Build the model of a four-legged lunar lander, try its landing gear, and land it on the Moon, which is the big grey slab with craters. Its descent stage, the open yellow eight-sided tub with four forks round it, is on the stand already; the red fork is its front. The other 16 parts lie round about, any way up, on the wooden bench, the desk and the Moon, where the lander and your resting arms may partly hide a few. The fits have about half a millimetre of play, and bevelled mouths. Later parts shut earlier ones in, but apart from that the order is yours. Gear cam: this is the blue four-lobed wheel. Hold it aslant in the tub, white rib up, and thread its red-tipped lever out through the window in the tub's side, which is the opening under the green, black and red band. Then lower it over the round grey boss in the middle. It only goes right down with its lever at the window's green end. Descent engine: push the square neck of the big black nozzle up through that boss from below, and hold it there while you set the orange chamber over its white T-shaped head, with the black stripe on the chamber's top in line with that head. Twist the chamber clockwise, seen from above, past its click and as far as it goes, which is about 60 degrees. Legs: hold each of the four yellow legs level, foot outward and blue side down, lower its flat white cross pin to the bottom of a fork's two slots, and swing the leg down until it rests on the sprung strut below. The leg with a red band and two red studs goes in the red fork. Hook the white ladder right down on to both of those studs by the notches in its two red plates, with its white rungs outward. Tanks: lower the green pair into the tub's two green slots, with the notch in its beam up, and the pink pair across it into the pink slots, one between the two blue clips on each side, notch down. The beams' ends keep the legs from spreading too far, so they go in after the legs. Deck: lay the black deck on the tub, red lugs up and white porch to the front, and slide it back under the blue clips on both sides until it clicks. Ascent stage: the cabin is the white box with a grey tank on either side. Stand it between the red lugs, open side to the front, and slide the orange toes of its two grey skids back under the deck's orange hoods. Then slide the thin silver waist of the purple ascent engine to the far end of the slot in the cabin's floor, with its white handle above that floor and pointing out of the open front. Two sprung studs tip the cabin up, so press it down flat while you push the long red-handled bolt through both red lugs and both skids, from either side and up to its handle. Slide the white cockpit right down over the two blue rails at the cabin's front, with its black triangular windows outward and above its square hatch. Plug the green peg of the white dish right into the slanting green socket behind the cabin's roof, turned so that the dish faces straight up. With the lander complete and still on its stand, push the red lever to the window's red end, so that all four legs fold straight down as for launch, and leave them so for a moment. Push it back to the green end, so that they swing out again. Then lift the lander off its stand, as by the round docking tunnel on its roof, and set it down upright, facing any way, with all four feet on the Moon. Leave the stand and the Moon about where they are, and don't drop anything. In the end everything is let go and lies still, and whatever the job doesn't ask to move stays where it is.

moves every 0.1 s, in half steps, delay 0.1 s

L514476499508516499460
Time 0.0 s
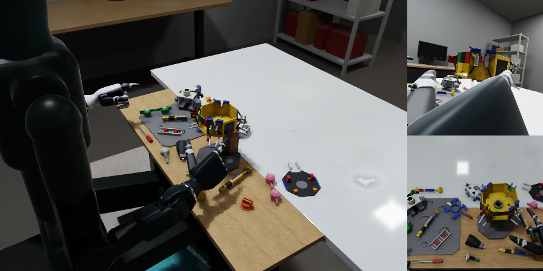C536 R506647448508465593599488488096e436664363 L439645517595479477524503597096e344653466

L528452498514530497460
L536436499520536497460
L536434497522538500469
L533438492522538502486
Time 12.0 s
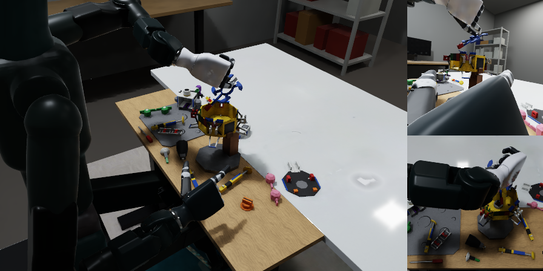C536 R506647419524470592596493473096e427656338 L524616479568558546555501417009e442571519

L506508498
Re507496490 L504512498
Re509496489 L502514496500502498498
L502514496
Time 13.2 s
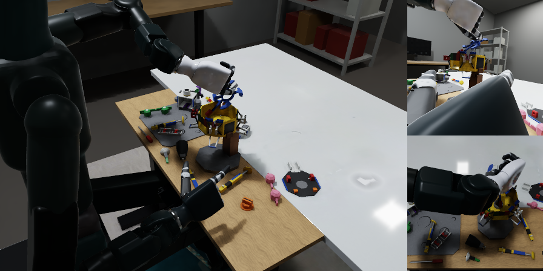C536 R506647418524470592596493473096e428655337 L524619478569557546555501416009e443572518

hold
hold
hold
L500506498
L500512498
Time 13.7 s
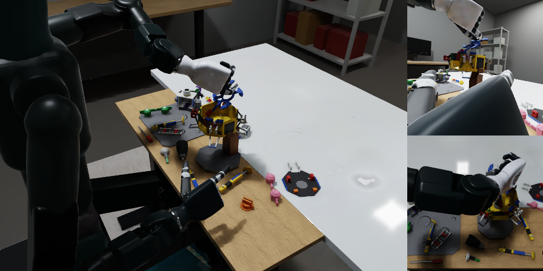C536 R506647418524470592596493473096e428655337 L524619478569556545554501416009e443572518

L500516500
L500518502
L500518502
L500518502
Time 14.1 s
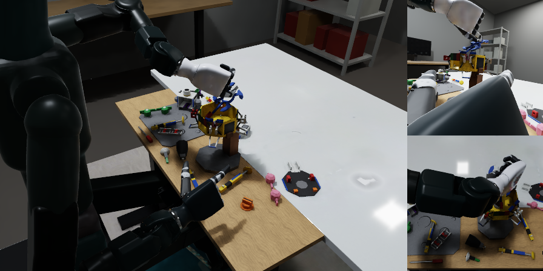C536 R506647418524470592596493473096e428655337 L525621478570556545554500416009e444574518

L500520502
L500520502500498502498
L500516500
L498514500498500502498
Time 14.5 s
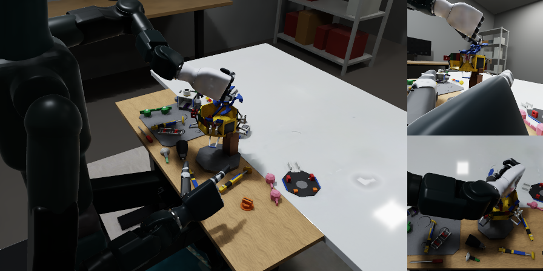C536 R506647418524470592596493473096e428655337 L525624478569556545554501416009e444576517

L496514500
L494516500498498504498
L492518499
L492518497
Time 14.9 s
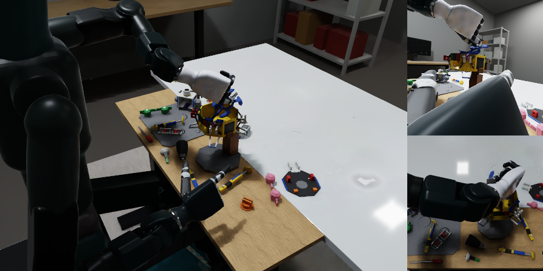C536 R506647418524470592596493473096e428655337 L524626477569558544554500416009e444577517

L492518497498498504498
L492516499
L494512500
L490512497498498504498
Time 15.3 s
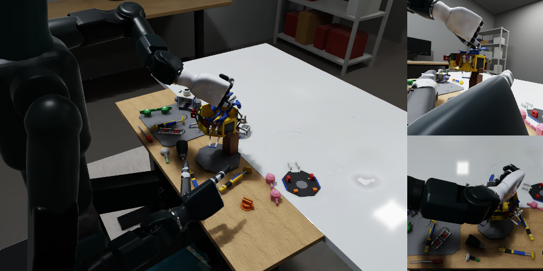C536 R506647418524470592596493473096e428655337 L523629476568559544554500416009e444579517

L488512495
L486510495
L486510495
L486510495498500504498
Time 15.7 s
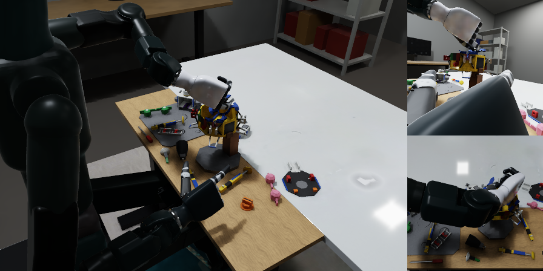C536 R506647418524470592596493473096e428655337 L521630475567561543555500416009e444579517

L486512495
L486510497
L488510499
L492512499498500506498
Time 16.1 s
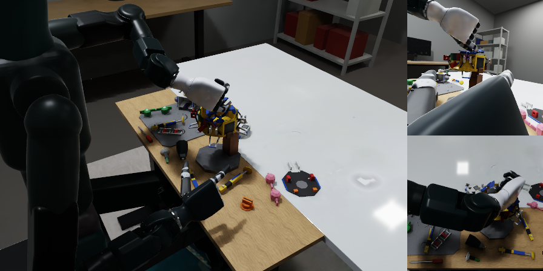C536 R506647418524470592596493473096e428655337 L519631473566562542554500416009e444580517

L494516500495502510498
L496516500495504510498
L498512504495502508498
L501512508495504512498
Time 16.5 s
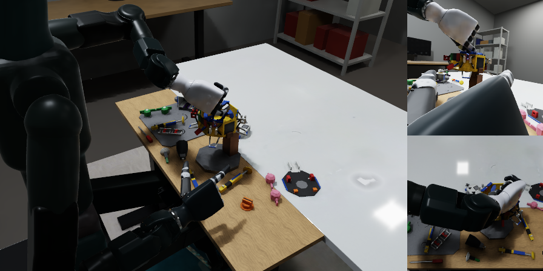C536 R506647418524470592596493473096e428655337 L518635471564567538551500414009e444580517

L504514506493506516498
L503510508491506517498
L506506506491508517498
L507504509493508516498
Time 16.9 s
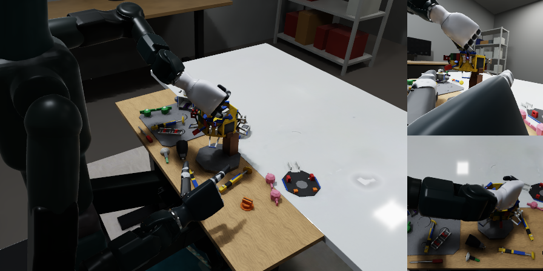C536 R506647418524470592596493473096e428655337 L518638472557576531547501412009e443579518

L507504509493506516498
L505504508493506516498e505460492
L506504506493508516498e509452487
L507500509497510514498
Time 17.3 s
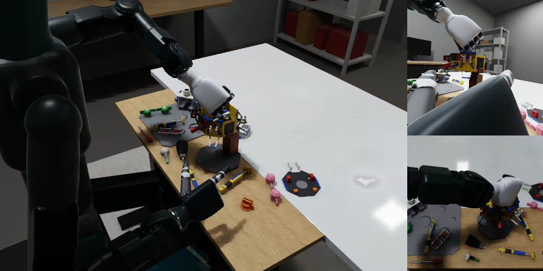C536 R506647418524470592596493473096e428655337 L518640471549584522541500409009e444574518

L507500509499510514498
L506506506497508516498
L506508502495508518498e516466471
L506508502495510518498e521464465
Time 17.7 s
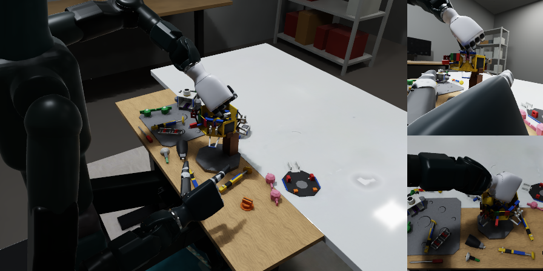C536 R506647418524470592596493473096e428655337 L519641472541590515533500406009e445569515

L508504507499512514498
L508500505499504508498
L504500504e505492490
hold
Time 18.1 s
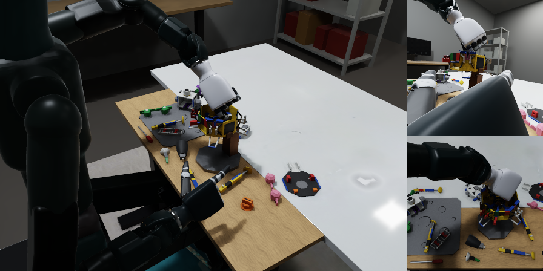C536 R506647418524470592596493473096e428655337 L520642472534593511528501404009e448566511

hold
hold
hold
hold
L500506498
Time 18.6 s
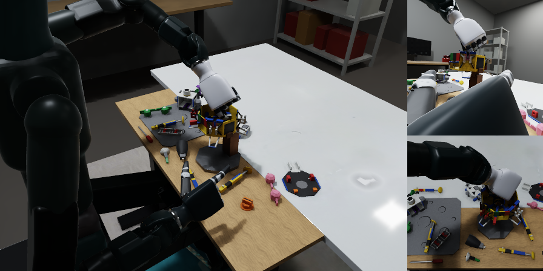C536 R506647418524470592596493473096e428655337 L520642472533594511528501404009e448565510

L500512498500502500498
L500516500
L500518504e509488483
L500514504e510478479
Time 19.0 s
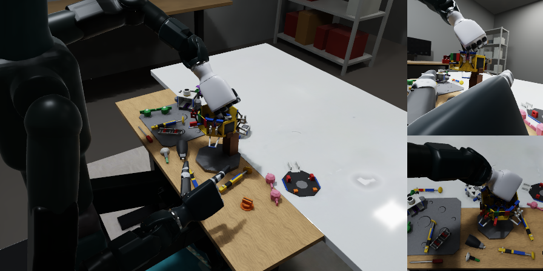C536 R506647418524470592596493473096e428655337 L520643472534594510527500404009e449565510

L500500500500500500498
L500500500
hold
hold
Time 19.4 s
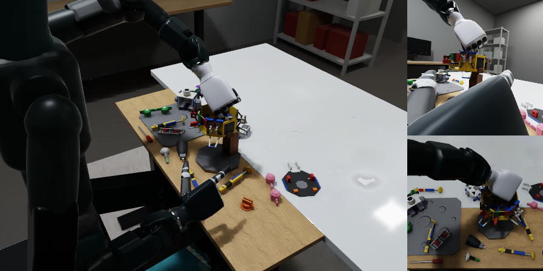C536 R506647418524470592596493473096e428655337 L520643472534594509527499404009e449562508

L496498502502500500498
L492492499504500500498
L494492502
L496498500e506472478
L498504502e508474475
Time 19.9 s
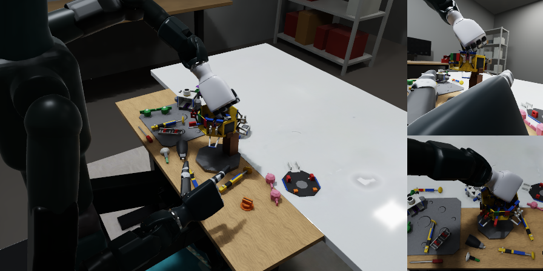C536 R506647418524470592596493473096e428655337 L519643471534594509528499404009e449561507

L500508504506500498498
L502512498
L500512498
L498514498e509496483
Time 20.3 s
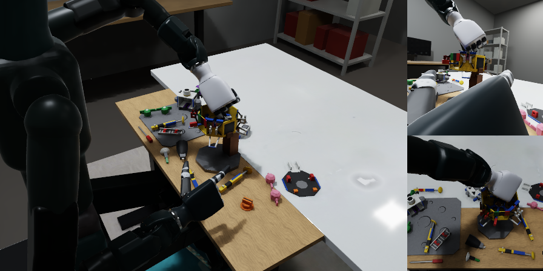C536 R506647418524470592596493473096e428655337 L520643472535593511528500404009e450558504

L500500500
L500500500500500500498
hold
hold
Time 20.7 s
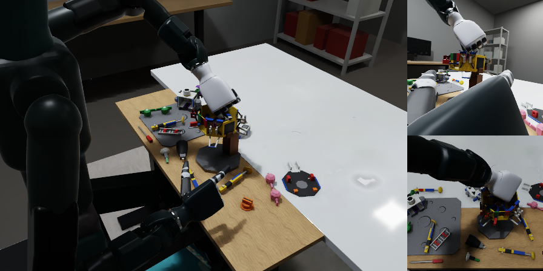C536 R506647418524470592596493473096e428655337 L520644472535593511529500404009e451557503

hold
L498504498
L498508496
L498512496
L500500500
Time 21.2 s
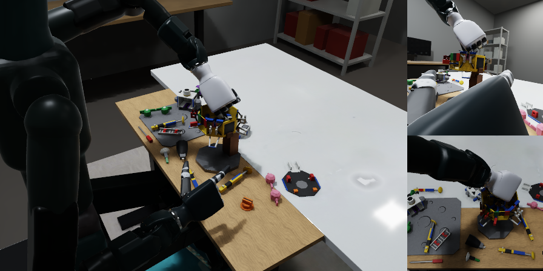C536 R506647418524470592596493473096e428655337 L520644472535593510529500404009e451557503

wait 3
L496500498
L494498496502500498498
L494500498
L494502496
L496506498e505494486
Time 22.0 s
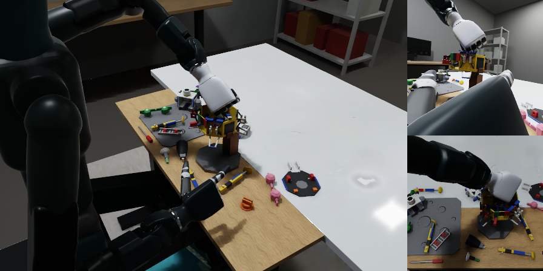C536 R506647418524470592596493473096e428655337 L520644472536592511530500404009e451557503

L496510498e507496484
L496512496
L496516496
L500500500
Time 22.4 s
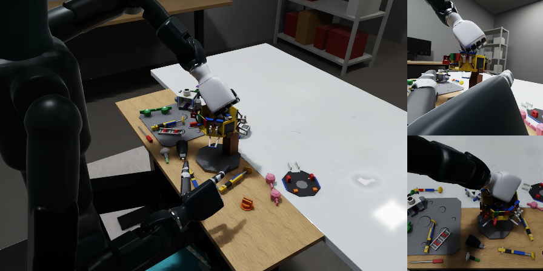C536 R506647418524470592596493473096e428655337 L520645472536592511530500405009e451556502

L500500500
hold
hold
hold
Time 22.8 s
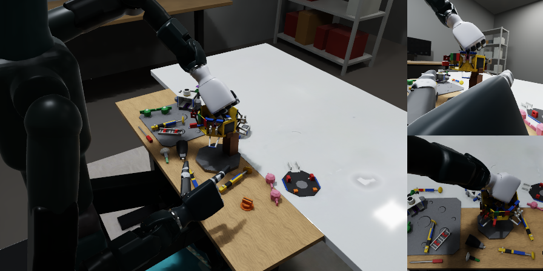C536 R506647418524470592596493473096e429655336 L520645472536593511530500405009e451557502

R506496506494486494460 L500498498500500498525
R511490513489472489460 L500498498500500498525
R519486513483466485463 L500500500500500500512
R521482512481466481479 L502500502500500500505
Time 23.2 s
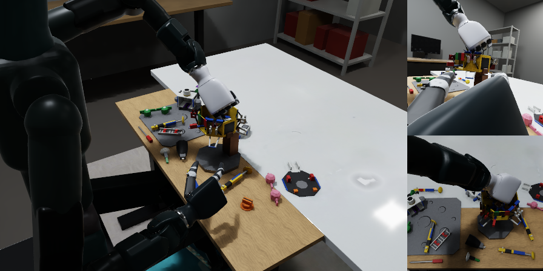C536 R506646420512473596598489484050e436653334 L519645472536593511529500404019e451556501

R523482508479468480493 L498478498
R524482506477470480500 L492456493
R524484502477472480500 L479438490
R522486502479474480500 L468430496502496498500
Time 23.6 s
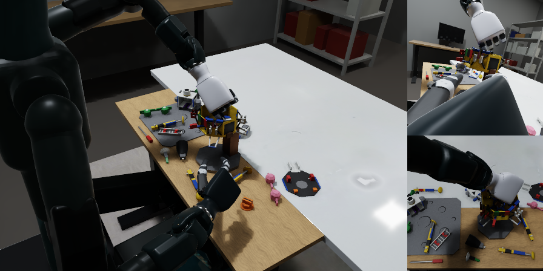C536 R509644422489486598597478508035e452647328 L517641469535593510528499404020e450553501

R520488499483482485500 L472446500
R518490497485486487500 L468448500504498496500
R514492497485484489500 L456446503504496498500e464438503
R514494497483484489500 L446442504
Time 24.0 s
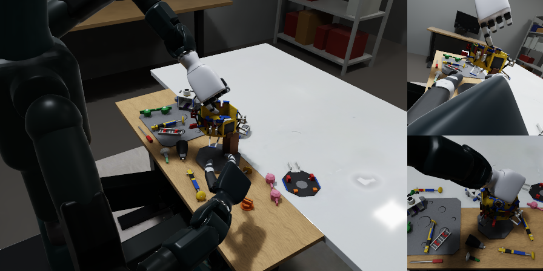C536 R512643422476499597593472523035e463641326 L510632468535593512530501405020e445543502

R512492499489490491500 L467456508504496498500
R512494497487490491500 L465460513504496498500
R510500495483486489500 L453456513504496498500
R515498493481486487500 L443448514504494500500
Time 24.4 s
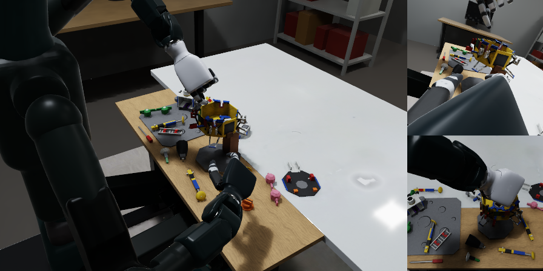C536 R514643422468510594589470533035e470637325 L501624468535593514531503405020e439533503

R514496495487490491500 L465460511
R512498495487492491500 L465462513504498498500
R511504493483490489500 L451460516504496498500
R513504491479488488500 L441452518504496498500
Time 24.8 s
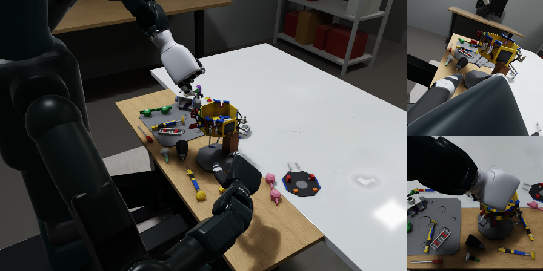C536 R516643421463521590585468542035e476632324 L492617470534593517532505406020e431526505

R512500495487492491500 L463464515
R515500493487492489500 L463464515
R513510491481490489500 L447462516502496500500
R515510489477490488500 L437458517502494500500
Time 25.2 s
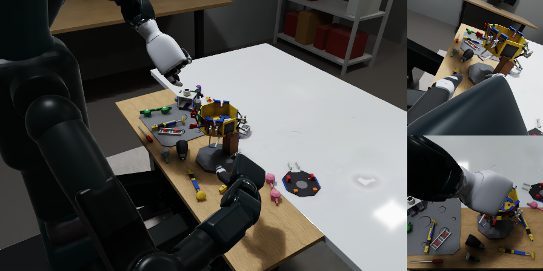C536 R517645419459533585580469551034e480627324 L483610472534592518533506406020e421519507

R513502493485494491500 L461468513e449480516
R515504493485494491500 L459468513e444484520
R515516489481494491500 L445466514
R517516487479492488500 L435460513
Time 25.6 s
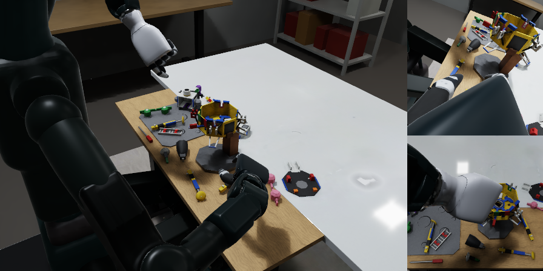C536 R519647418456545578576471559034e484623325 L472604474533592519535507407020e411515510

R513508491485494491500 L459470511
R513508493485496491500 L457472509498500496500
R513516489481494489500 L441470510
R515518489477494488500 L431466509496502498500
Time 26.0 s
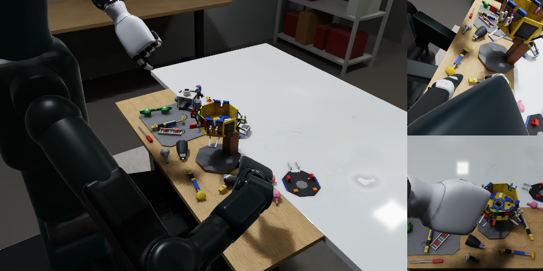C536 R521650416457557570572475565034e487620326 L462599475534592518534506406020e398512513

R513508493484496493500 L457474507
R514508495487496491500e520474503 L456476505494502496500
R515518491481494489500e522472506 L440476500492504497500
R521518488479496486500 L430472499490506497500
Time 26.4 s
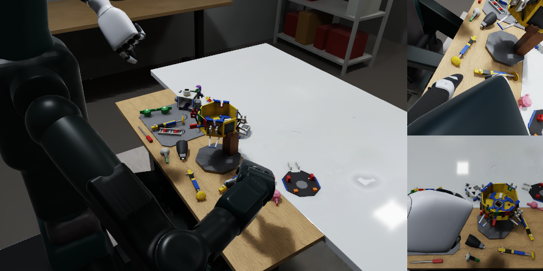C536 R521654414457567560567480571034e490617327 L451594476535592516532504405020e384513516

R521506493487498491500 L454478501492504495500
R517518493481496491500 L484486501496500496500
R521532490469494484500 L498496500
R524532496467492480500e532478526
